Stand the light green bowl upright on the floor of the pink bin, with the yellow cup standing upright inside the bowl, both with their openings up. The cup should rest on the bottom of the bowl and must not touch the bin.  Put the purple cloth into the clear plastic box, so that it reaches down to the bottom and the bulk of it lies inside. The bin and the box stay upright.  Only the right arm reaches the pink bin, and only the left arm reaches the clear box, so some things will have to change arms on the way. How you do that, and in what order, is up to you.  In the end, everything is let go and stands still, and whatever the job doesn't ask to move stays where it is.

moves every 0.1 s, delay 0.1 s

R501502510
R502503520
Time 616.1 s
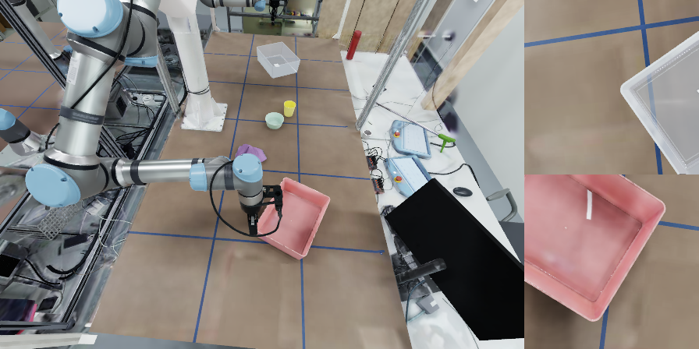C555 R497696333505600493505492400087 L532693745503599510480511403088

R505506541501500500460
R507508558501500500460
R509511577503501500460
R510513591504502501490
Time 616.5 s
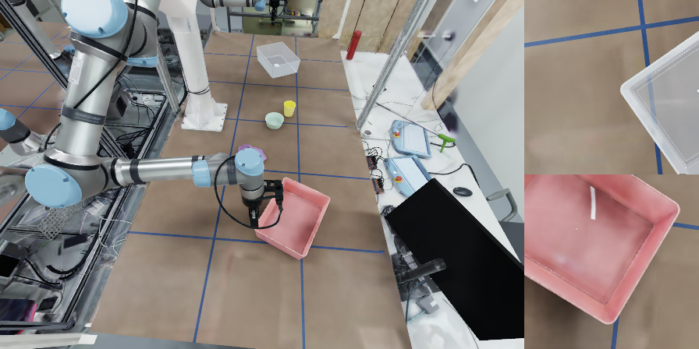C555 R498697343505600493504493400073 L532693745503599510480511403088

R510515601506502501472
R511515606507502501486
R511516610507502501500
R511516611507502501500
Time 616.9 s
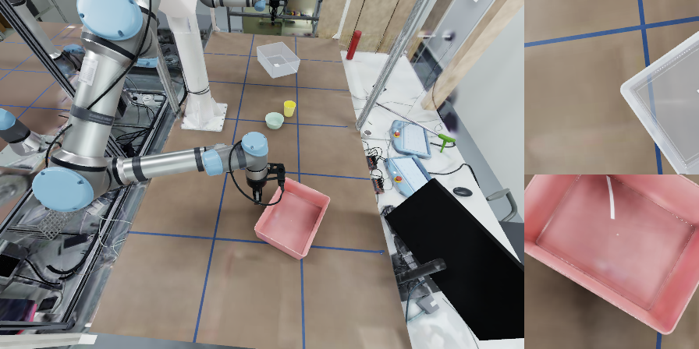C555 R501701367504600498502498400045 L532693745503599510480511403088

R511516612507502501500
R511516612507503501500
R511516612508503501500
R511516612508503501500
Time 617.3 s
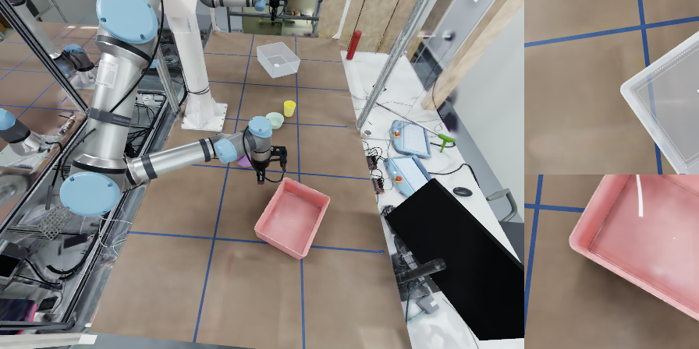C555 R504705394503600503500503400044 L532693745503599510480511403088

R511516612508502501500
R511515612508502500500
R511516612507502500500
R511516611507503501500
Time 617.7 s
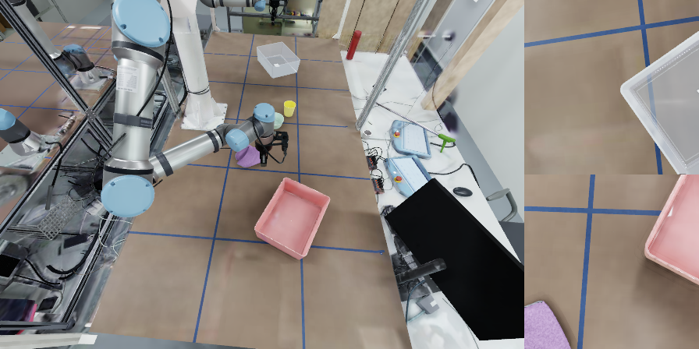C555 R508709420502599510498510401044 L532693745503599510480511403088

R511516611507503501500
R511516611507503501500
R511517611508503501500
R511517611508503501500
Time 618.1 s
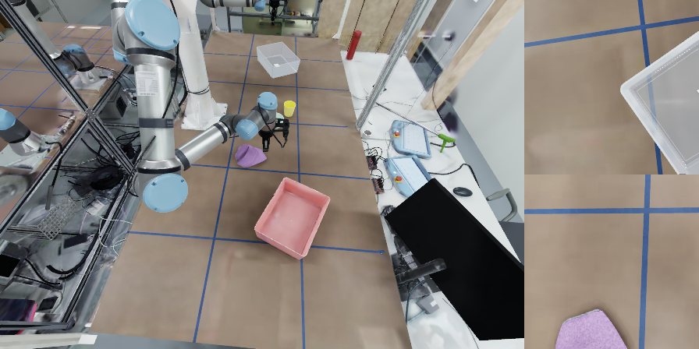C555 R511713447502599515496515401044 L532693745503599510480511403088

R511517611508503500500
R511516611507502500500
R511516611507502500500
R511516611507502500500
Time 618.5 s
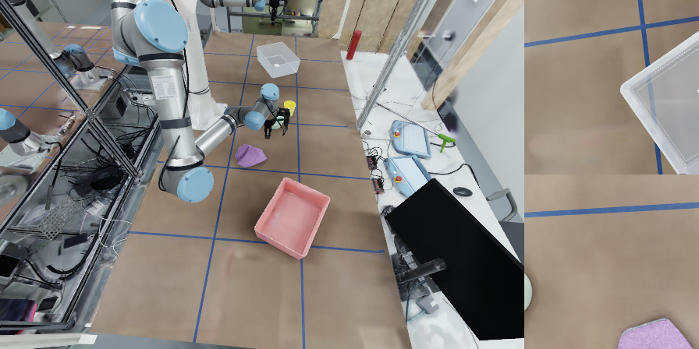C555 R514717473502598522493522403044 L532693745503599510480511403088

R510515604506502500500
R509514596505502500500
R507511579503501500500
R505508563
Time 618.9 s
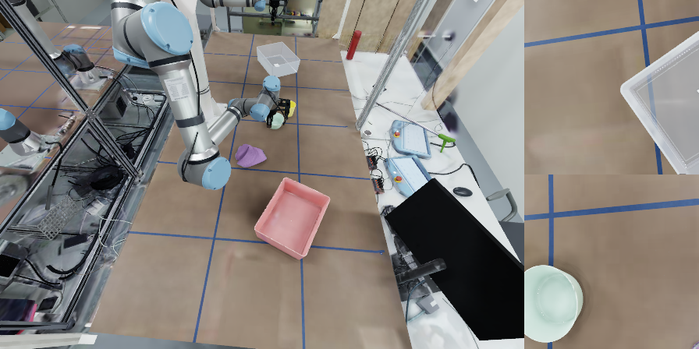C555 R517721497503597526492526404044 L532693745503599510480511403088

R503505543
R502503526
R501502514
R500501507
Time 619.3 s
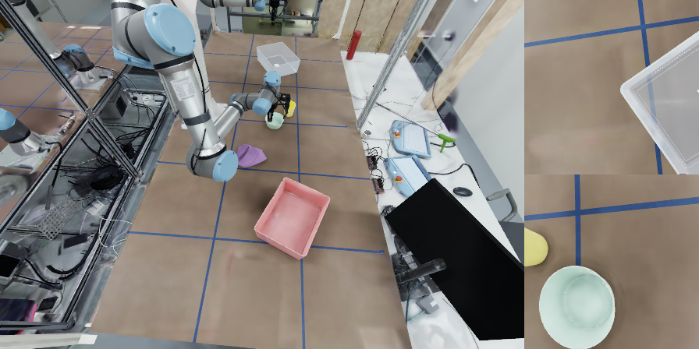C555 R518722507503596527492527404044 L532693745503599510480511403088

R500501504
R500501502
hold
hold
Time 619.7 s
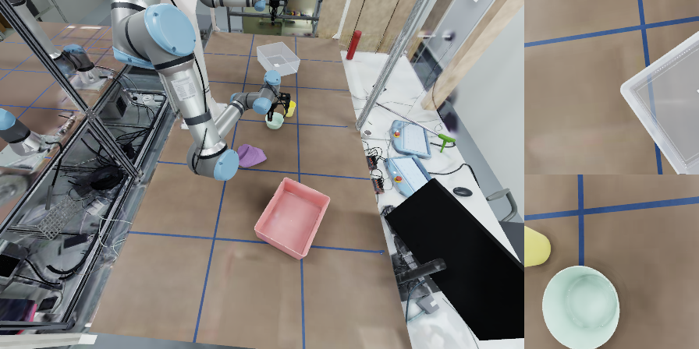C555 R518722508503596527492527404044 L532693745503599510480511403088

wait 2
R504510502
R507520504
R512537509
R515550512501500501500
R513552513
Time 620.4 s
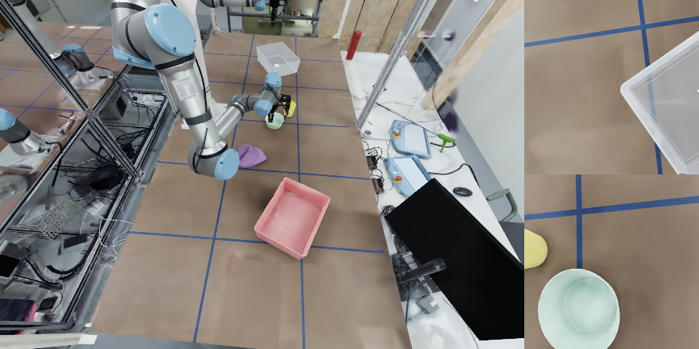C555 R520728509503596527492527404044 L532693745503599510480511403088

R511550513
R507543512
R504537510
R502532509
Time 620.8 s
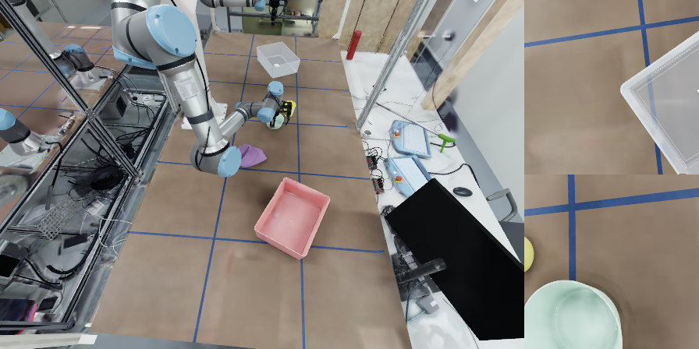C555 R523740512502596527491527404044 L532693745503599510480511403088

R501529508
R501520506500500500460
R501513504500500500460
R501507503500500500460
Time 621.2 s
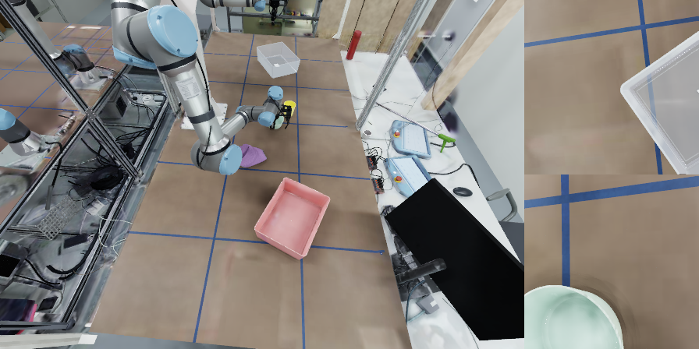C555 R523746514502596527491527404044 L532693745503599510480511403088

R500503502
R500501501500500500470
R500500501500500500484
R499500499500500500495
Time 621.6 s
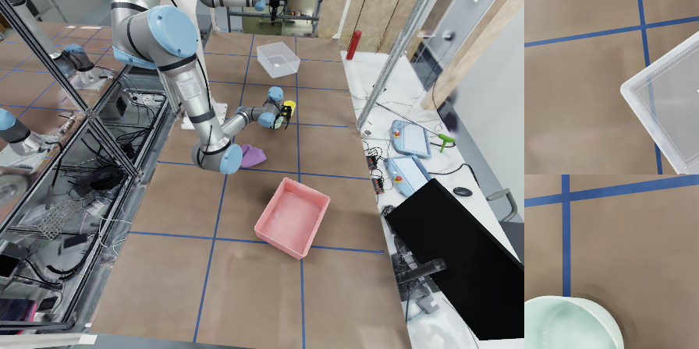C555 R523747514502596527491527404005 L532693745503599510480511403088

R500499499500500500495
R500493499
R500487499
R500472499
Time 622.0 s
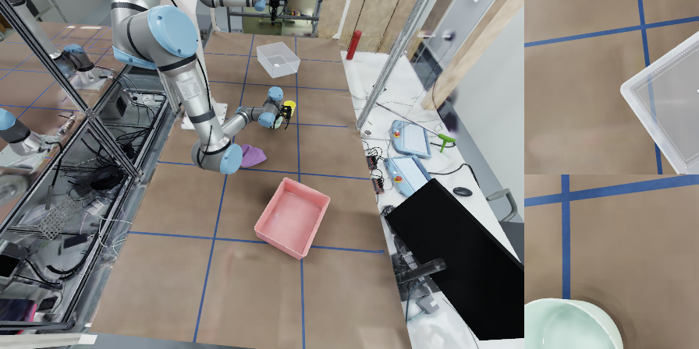C555 R523747514502596527491527404003 L532693745503599510480511403088

R500459498
R501455498
R501456498
R501467498
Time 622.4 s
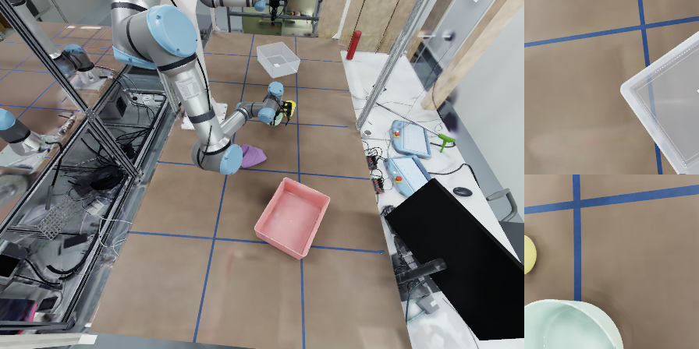C555 R523738515502596527491527404003 L532693745503599510480511403088

R500478498
R500487498
R500492498
R500495498
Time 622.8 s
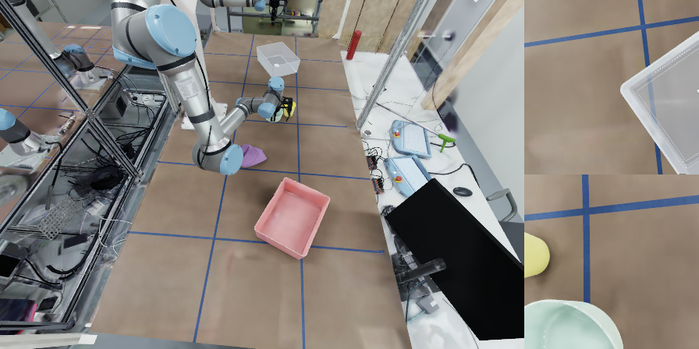C555 R523733514502596527491527404003 L532693745503599510480511403088

R501497498
R501498498
hold
hold
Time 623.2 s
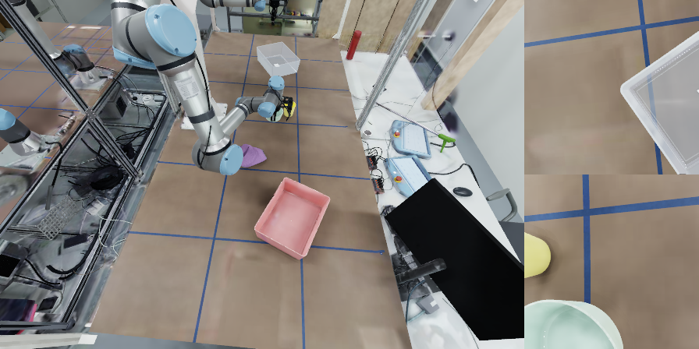C555 R523732514502596527491527404003 L532693745503599510480511403088

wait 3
R501495492 L499501489
R502490483 L497502479
R504479466 L494504457500502500500
R505471451 L492505438500503500500
